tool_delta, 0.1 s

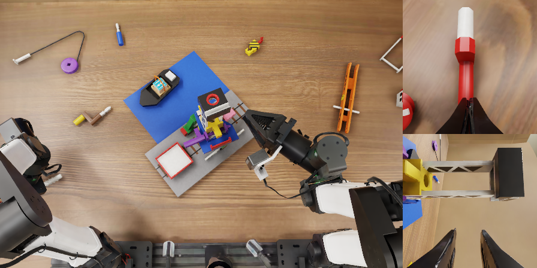R 99 704 268, -81 -1 59, 2 -100 0, 24. L -480 859 122, -57 75 -33, -50 1 87, 0. Camera 890, -1 95 31, 100 1 0

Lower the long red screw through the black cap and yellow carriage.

R500500500500500500499 L509498487501499501500
